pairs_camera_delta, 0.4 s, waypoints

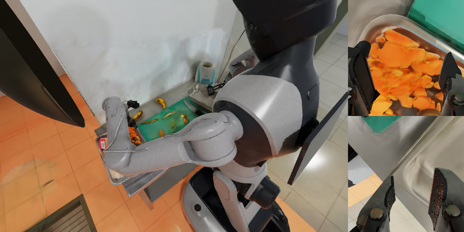R 295 -84 1018, -22 70 68, -3 -70 71, 35. L -265 56 969, 7 39 92, 90 38 -22, 61. Camera 859, 0 -62 -78

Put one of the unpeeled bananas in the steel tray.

R: position x=-102 y=+113 z=-38 rotation rx=+7.7 ry=-12.8 rz=-23.7 grip=+1 | L: position x=+17 y=-67 z=+53 rotation rx=+0.9 ry=+1.0 rz=+5.1 grip=+1
